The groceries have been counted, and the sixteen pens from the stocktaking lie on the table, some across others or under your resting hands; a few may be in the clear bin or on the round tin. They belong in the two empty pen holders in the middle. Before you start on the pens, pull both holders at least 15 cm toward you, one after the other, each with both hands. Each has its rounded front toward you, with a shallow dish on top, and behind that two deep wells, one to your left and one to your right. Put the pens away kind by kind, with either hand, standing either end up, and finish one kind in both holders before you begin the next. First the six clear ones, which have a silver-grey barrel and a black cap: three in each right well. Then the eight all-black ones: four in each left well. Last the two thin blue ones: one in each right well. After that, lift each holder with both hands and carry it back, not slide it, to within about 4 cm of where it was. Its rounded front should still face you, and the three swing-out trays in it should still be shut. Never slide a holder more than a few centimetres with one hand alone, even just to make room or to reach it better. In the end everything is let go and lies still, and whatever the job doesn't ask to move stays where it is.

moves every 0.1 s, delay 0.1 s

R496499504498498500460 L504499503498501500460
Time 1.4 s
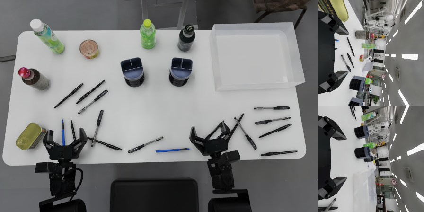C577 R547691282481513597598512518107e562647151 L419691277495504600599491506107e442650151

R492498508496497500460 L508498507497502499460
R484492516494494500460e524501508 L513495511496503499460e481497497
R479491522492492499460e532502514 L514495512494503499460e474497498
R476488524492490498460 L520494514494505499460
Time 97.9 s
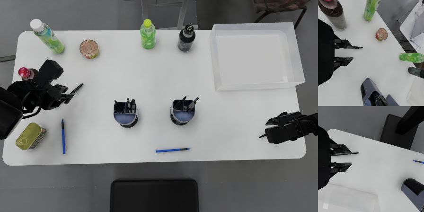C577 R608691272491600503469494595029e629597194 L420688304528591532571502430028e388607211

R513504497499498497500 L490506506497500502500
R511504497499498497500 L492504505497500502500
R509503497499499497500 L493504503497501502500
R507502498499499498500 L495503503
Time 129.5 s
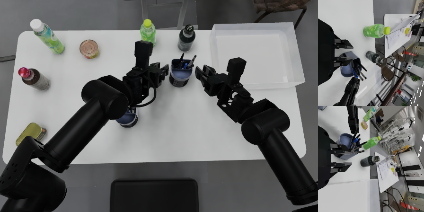C577 R543683328459551575591526532028e598632208 L508683329545565561589470466029e434625230

R504472483 L494472484
R503480488 L495481489
R502492493 L497492494
R502497497 L498498498
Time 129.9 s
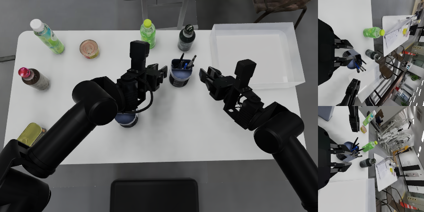C577 R544673322459551575591526532029e604630204 L506673324546565561589470465029e426625228

R502501499 L499501499
hold
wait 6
R496500496 L495498496
R492501493500501499500 L490497492
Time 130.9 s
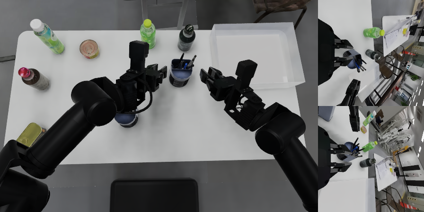C577 R544673322459551575591526532029e605629203 L506673323546565561589470465029e425625227

R486502488 L482495486502500500500
R481502485501501499500 L477493481
R477504482 L474493479502499500500
R475505481500500500500 L474492480503499500500
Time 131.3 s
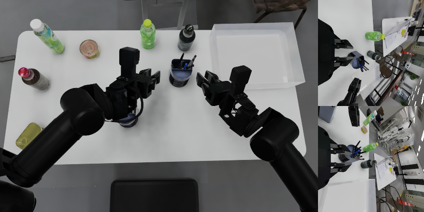C577 R540673317462551577592524530029e604631200 L498670317546563562589470465029e415626222

R476504481500500499500 L474492478503500499500
R476503481501501499500 L474492479502499499500
R476503481 L474493479502499500500
R475505479500500500500 L474493479503499500500
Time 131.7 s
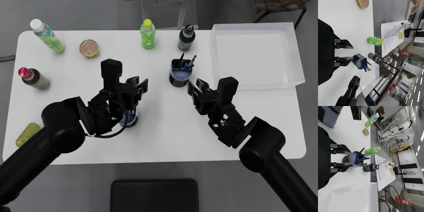C577 R532675310464551578593521529029e602634197 L488666308546561565589471464029e404626213

R476504480500500499500 L473493479
R475504480500500499500 L474494478502500500500
R475503481501501499500 L474495479503499500500e476493472
R475503481 L473499478e477492471
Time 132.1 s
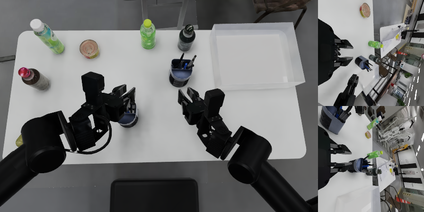C577 R525676304466551579594520528029e600637194 L480663300546558567589472464029e394623204

R475503480500500500500 L474502477502500499500
R476503480500501499500 L473502477503500499500
R475503479 L472506475502499500500
R473503479500500500500 L472509476
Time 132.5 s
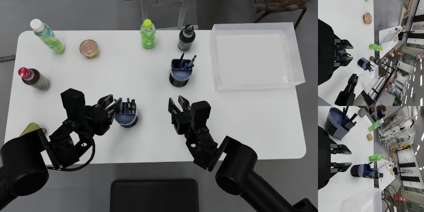C577 R516677295469550580595517526029e596640190 L468662290546554571589473464029e384617192

R472504478501500499500e482511488 L476517478501500501500
R469504475e480512487 L479524481502500501500
R470505474499501500500 L483526482
R481503484 L488519488
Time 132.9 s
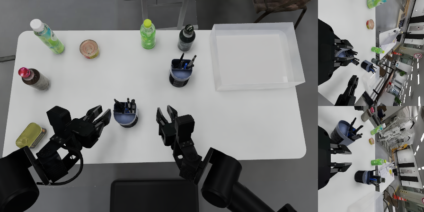C577 R506679287470550581595515526029e590644186 L459668283545552572589474463029e379611183

R483501487 L491516492500499500500
R486501489 L492515493
R483501487 L492518492
R487501489501500500500 L493513494
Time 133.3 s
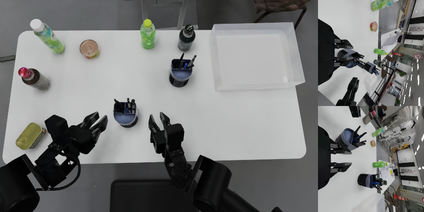C577 R501679282471550581596515525029e586646184 L456673280545552573589474464029e378611180

R489501491 L495510495501500500500
R490502492 L496509496
R492501494 L496509496
R493501495 L497507497
